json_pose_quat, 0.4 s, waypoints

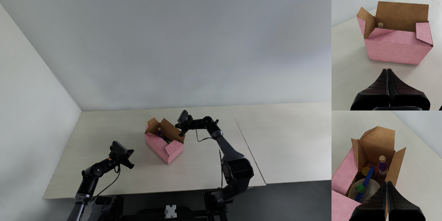R 398 -97 249, 36 66 -66, 88 -48 0, 0. L 227 182 254, 60 -50 -62, -65 -76 -1, 0. Camera -76 10 987, 64 -4 -77, -4 -100 2
{"right": {"position": [0.398, -0.097, 0.249], "rotation": [0.208, -0.785, -0.464, -0.355], "gripper": 0.000}, "left": {"position": [0.227, 0.182, 0.254], "rotation": [0.145, 0.844, -0.313, 0.411], "gripper": 0.000}}

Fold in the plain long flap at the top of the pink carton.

{"right": {"position": [0.440, -0.102, 0.213], "rotation": [0.218, -0.765, -0.498, -0.346]}, "left": {"position": [0.224, 0.181, 0.254], "rotation": [0.148, 0.844, -0.312, 0.410]}}
